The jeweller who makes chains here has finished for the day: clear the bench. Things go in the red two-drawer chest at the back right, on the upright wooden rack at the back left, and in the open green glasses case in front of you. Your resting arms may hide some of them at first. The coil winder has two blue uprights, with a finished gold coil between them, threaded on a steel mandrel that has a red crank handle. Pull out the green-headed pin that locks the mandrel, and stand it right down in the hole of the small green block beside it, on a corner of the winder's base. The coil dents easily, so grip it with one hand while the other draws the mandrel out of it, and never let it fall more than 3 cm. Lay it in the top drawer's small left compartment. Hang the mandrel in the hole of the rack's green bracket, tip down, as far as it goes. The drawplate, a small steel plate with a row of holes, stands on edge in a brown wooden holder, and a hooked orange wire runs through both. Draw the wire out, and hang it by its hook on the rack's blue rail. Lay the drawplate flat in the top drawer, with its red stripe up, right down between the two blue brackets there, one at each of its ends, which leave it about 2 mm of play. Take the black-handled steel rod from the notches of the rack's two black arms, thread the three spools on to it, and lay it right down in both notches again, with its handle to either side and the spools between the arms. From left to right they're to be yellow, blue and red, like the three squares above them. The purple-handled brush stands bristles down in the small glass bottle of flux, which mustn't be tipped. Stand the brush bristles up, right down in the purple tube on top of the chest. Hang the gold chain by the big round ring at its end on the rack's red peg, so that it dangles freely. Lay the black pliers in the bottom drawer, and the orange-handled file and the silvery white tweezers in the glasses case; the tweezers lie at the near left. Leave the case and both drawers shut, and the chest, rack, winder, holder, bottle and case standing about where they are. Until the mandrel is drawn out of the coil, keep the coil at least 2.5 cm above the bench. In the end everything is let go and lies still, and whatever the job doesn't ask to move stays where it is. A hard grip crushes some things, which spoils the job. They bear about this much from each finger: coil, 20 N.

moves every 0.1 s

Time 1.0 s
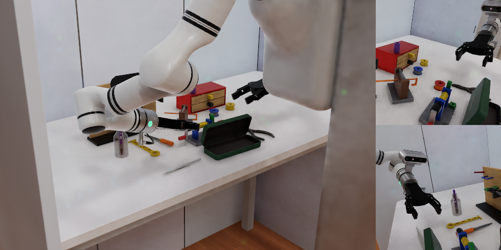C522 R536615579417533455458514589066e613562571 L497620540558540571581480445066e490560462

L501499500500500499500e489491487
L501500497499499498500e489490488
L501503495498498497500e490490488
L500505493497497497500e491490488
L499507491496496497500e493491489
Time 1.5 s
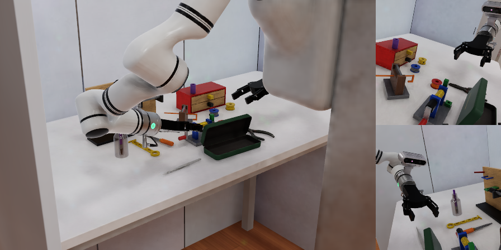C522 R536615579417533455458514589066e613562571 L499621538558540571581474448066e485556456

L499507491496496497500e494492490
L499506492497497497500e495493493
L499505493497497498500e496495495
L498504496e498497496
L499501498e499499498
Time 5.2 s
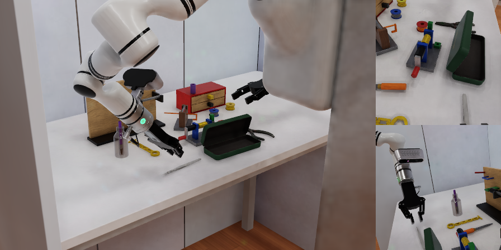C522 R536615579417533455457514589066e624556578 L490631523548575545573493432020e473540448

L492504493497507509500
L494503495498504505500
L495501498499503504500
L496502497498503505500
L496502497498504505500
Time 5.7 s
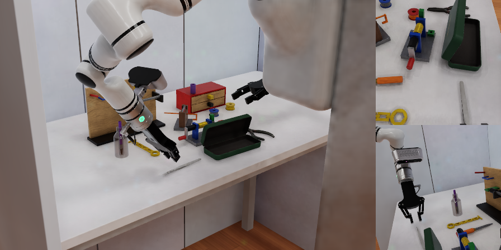C522 R536615579417533455457514589066e624556578 L488632521544581538568497427020e471537448

L495503496498504505500
L495503496498503505500
L496502497498504505500
L497501499499502503500
L498500501
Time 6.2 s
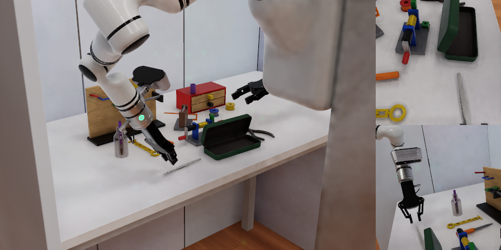C522 R536615579417533455457514589066e624556578 L487633519540585534565500424020e469536449

hold
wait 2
L509505509
L519510518
L522514520
L516517516
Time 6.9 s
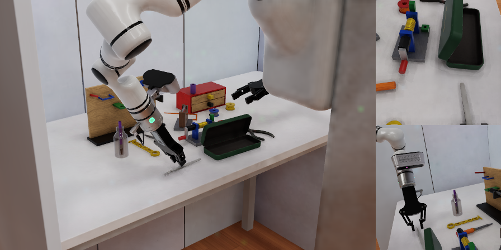C522 R536615579417533455457514589066e624556578 L493638524540585534565500424020e470539452

L509513509
L505507505
L502504503500500500489
L502504502500500500489
L501502502501500500484
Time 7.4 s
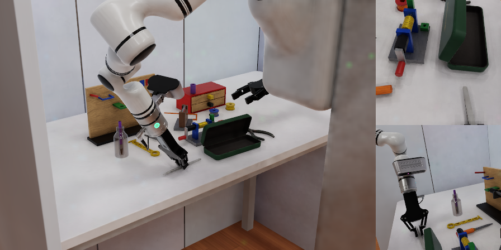C522 R536615579417533455457514589066e624556578 L495641526540585534565500424009e471541454

L500501501500500500490
L500501500500500500493
L500500500500500500493
L500500500500500500493
L499488499501500501493
L499475497503500502493
L498478494508502505493
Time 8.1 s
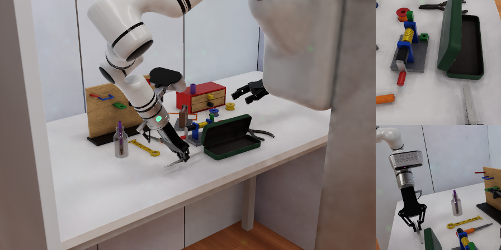C522 R536615579417533455457514589066e624556578 L495635526539584538564505424008e471539450

L497489491512504509493
L512495500512503509493
L525495512511502508493
L526495514509503506493
L525496514509503506493
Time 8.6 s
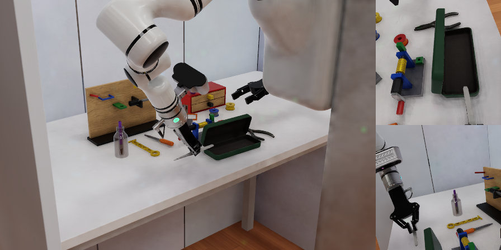C522 R536615579417533455457514589066e624556578 L503632529530580551558528423008e478540440

L528496517509503507493
L530495516508503506493
L528495518507502505493
L529497519506501504493
L528496520505501504493
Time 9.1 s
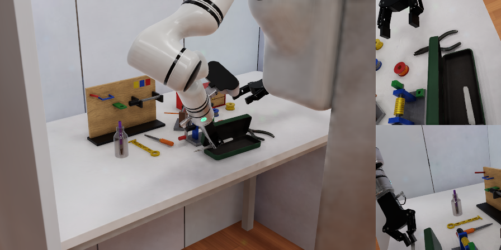C522 R536615579417533455457514589066e624556578 L517631537524577560551543425008e490550437

L518497513503500502493
L515497511503500501493
L514499509502501502493
L516498510
L512498509502500501493
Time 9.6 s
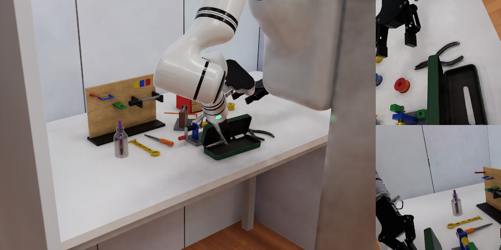C522 R536615579417533455457514589066e624556578 L524630542522575562549547426008e500556438

L510498507
L508498505
L506498504501500500493
L506498504502500500493
L506499503
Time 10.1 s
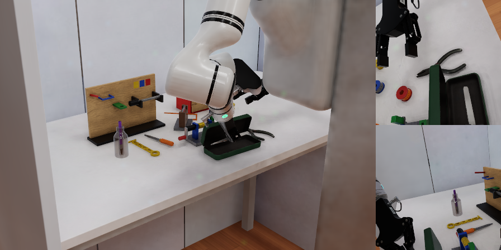C522 R536615579417533455457514589066e624556578 L527630544521574564548549427008e504558439

L505499503501500501493
L505499503
L504499502
L502499501
hold
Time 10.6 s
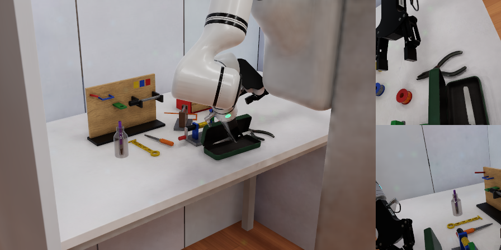C522 R536615579417533455457514589066e624556578 L528630545521574564548550428008e507559440

hold
L503504504
L505508508
L506509509
L504505507
L502505505
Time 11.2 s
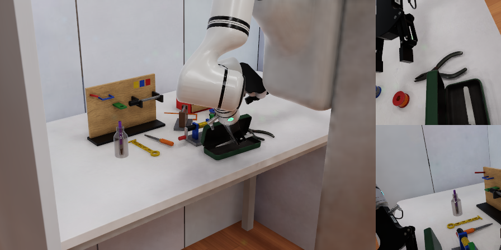C522 R536615579417533455457514589066e624556578 L530633548521574564548550428008e508561442

L500505504
L500505504
L501504504
L501504503
L501504503
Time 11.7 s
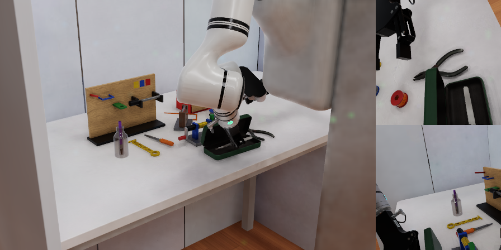C522 R536615579417533455457514589066e624556578 L530636549520574564548550428008e508562444

L500504503
L500501502e494500503
Le494499502
hold
hold
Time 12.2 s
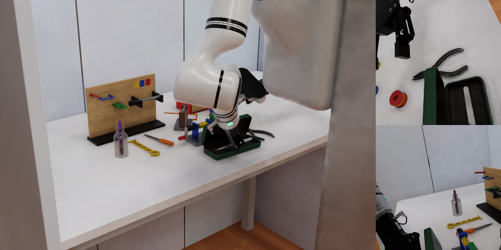C522 R536615579417533455457514589066e624556578 L530637550521574564548550428008e507562445

hold
hold
L500500501500501500514
L500500500500501500507
L500500500500500500505
hold
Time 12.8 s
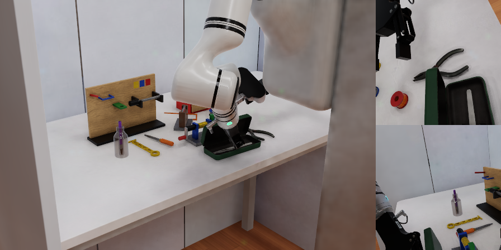C522 R536615579417533455457514589066e624556578 L530636550521573565547550428015e506561444

hold
hold
hold
L499489494
L498478488
L487480479498495498505
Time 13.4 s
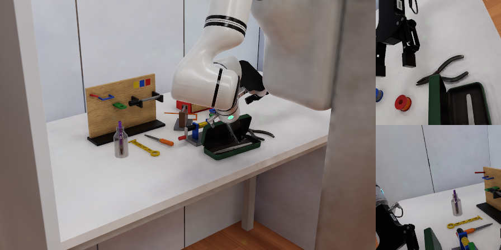C522 R536615579417533455457514589066e624556578 L530630547521573565549549428016e506560441

L476489473495490497505
L482496480495493498500
L482499482495491496500
L476500478494487494500
L481502483495491496500
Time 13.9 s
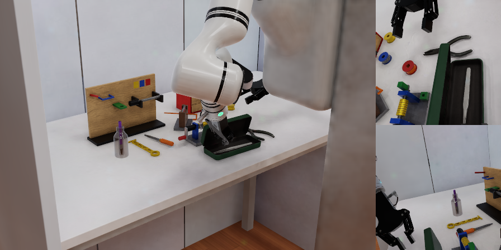C522 R536615579417533455457514589066e624556578 L519629537516578561564539434019e507555434

L483502483495490496500
L477501479494486494500e507493490
L482501483495491496500
L485501489495490496500
L481500491494486495500
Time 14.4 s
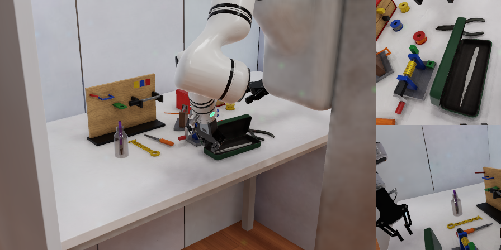C522 R536615579417533455457514589066e624556578 L510629530511582556580526446019e508553431

L478501495494483495500
L481501499494483494500
L483500504495483494500
L482499507495483495500
L483499508495483496500
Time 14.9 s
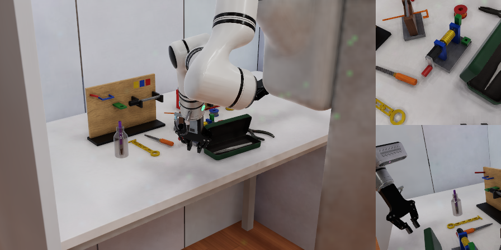C522 R536615579417533455457514589066e624556578 L501630529503588548595512472019e512559438

L483499509496483496500
L484499509496483496500
L483500508496483496500
L484500509496483496500e491508521
L483500508496482497500e486506519
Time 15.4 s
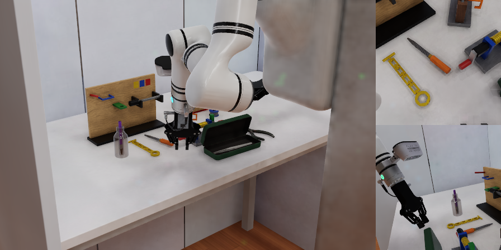C522 R536615579417533455457514589066e624556578 L493631532497591541600503501019e512564448

L482500509497483498500
L484500510497483498500
L486500516497482497500e487505529
L488499521497482497500e482503531
L488499528497484500500
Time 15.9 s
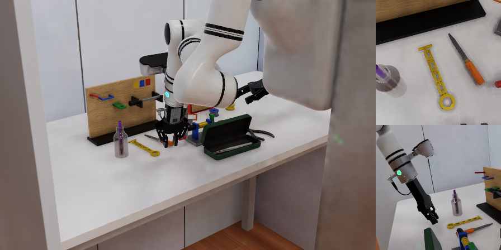C522 R536615579417533455457514589066e624556578 L485631539488594531593500538019e507567463

L492499534498483500500
L497498537499484499500e490499544
L498498533499487499500e485495536
L495498527499491501500
L496498515500494501500
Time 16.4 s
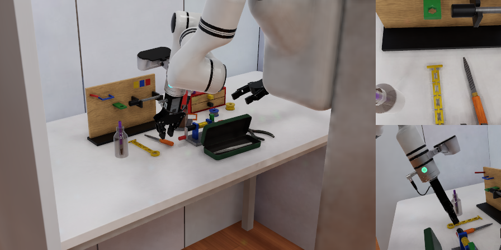C522 R536615579417533455457514589066e624556578 L483632553482595525580500559019e504566481

L499498513500495500500e487494512
L498500512499494499500e482492513
L496498513499496501500
L496498511500496501500
L498499509500497500500e487493508
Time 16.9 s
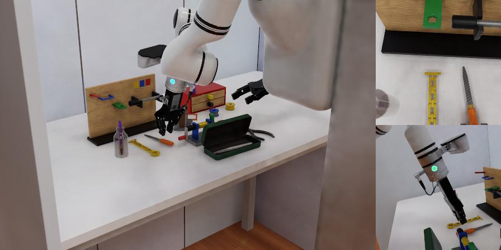C522 R536615579417533455457514589066e624556578 L483632558480596522574500567019e500564488

L499500507500497500500e483491506
L496499506
L496499506500498500500
L498499507500497500500
L499499506e486491507
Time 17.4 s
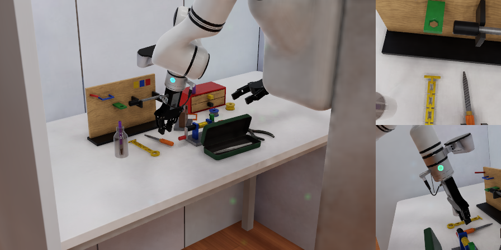C522 R536615579417533455457514589066e624556578 L482632561480596521571500570019e496561491

L500499504e485492503
L495498501
L497499501
hold
hold
L491507509
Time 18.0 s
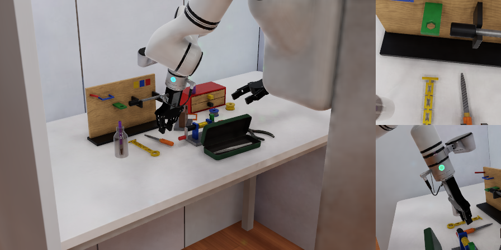C522 R536615579417533455457514589066e624556578 L481632562479596521571500570019e492559492

L483516517500499500500
L484519516
L491519512e490489510
L498514506e487489506
L495507504
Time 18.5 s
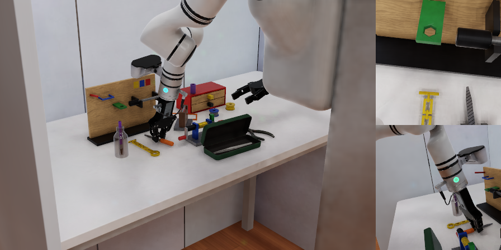C522 R536615579417533455457514589066e624556578 L476641567479596520570500571019e489555497

L496503502501500500489
L499503501500500500489
L500502500500500500484e494495502
L500501500500501500491e494495501
L501500500500501500494
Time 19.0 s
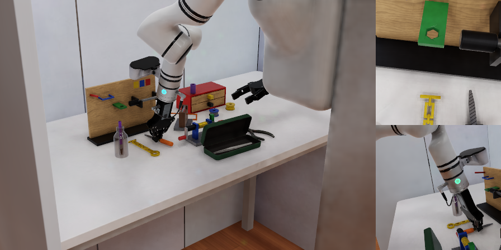C522 R536615579417533455457514589066e624556578 L475642568479596521570500571007e487554497

L501500500500500500494
L501500500500500500494
L501486496500503500494
L502471493501507501494
L500475484501513502494
L500486475501517503494
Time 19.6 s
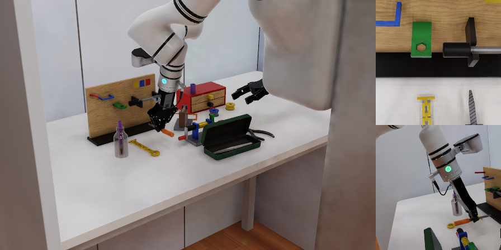C522 R536615579417533455457514589066e624556578 L478633565481595526581500559007e482553491

L500491471501518503494
L500490472502518503494
L500489474502518503494
L501489473502518503494
L501489474502518502494
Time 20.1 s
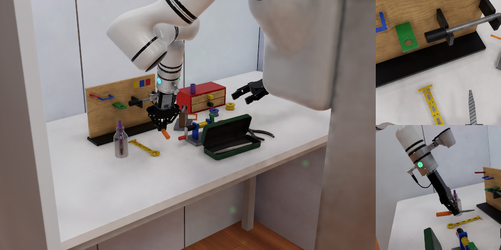C522 R536615579417533455457514589066e624556578 L480627553488593536596502528007e475549472

L501490473502518502494
L502490475502518503494
L504491475502519504494
L508492479503519504494
L510494481503518504494
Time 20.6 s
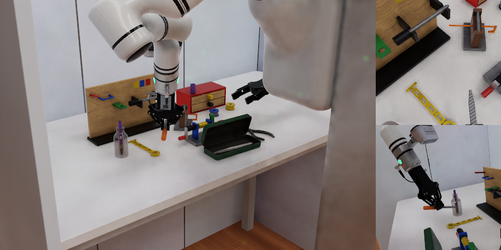C522 R536615579417533455457514589066e624556578 L484622542496590543599508492007e470540455

L515496484504517504494
L517497486504517505494
L520498488504518506494
L520497490505518506494
L522497490506518506494
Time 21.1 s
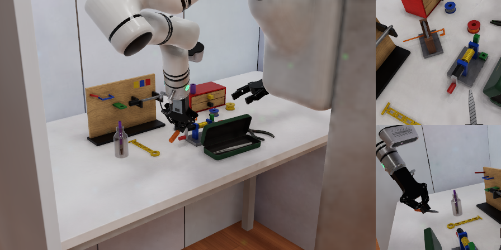C522 R536615579417533455457514589066e624556578 L493620537503586550592518464007e470535446

L522497489506517506494e511497479
L525498489506517506494e513500480
L527499489506516506494
L530502496506517507494
L532505503506517507494
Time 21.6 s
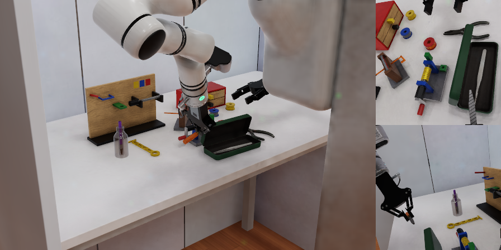C522 R536615579417533455457514589066e624556578 L508620532511581558570535438007e477537438

L532508514506513505494e523529500
L529512520505510504494e528535504
L528512522504507502494
L520508516503505502494
L516507513503505502494e519518504
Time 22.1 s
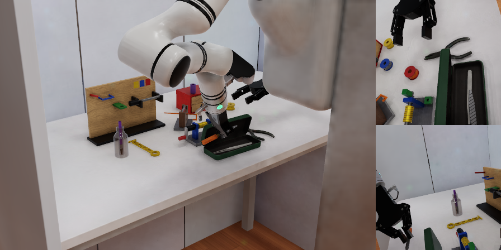C522 R536615579417533455457514589066e624556578 L520625540515578561556544430007e486549441

L514507513503505503494e522517503
L514506512502502500494
L511504510502503501494
L509504507502503502494e516510501
L508503507502502501494e519510499
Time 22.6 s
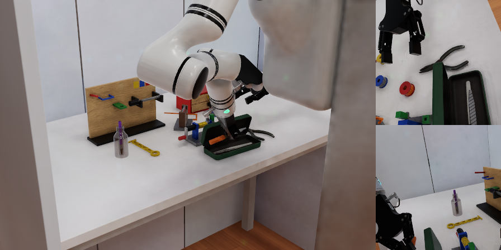C522 R536615579417533455457514589066e624556578 L526628544517576563549549428007e493555442

L506503505501500499494
L504502504
L503502504500501501494
L504502504501502501494e515506500
L504502504e517506499
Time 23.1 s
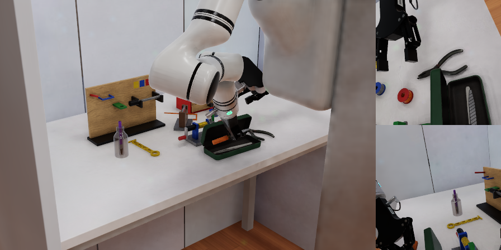C522 R536615579417533455457514589066e624556578 L528629546518575564547550427007e498557443

L504502503
L502501502
hold
hold
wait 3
L501505504
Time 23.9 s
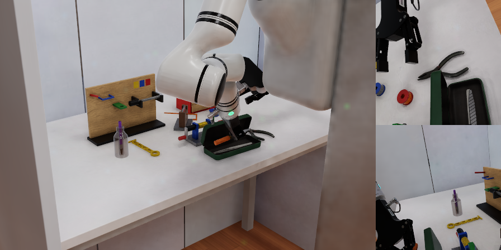C522 R536615579417533455457514589066e624556578 L529630547518575564548550428007e501559443

L503509507
L504509508
L504504507e512506504
L503504505e513505502
L502504504
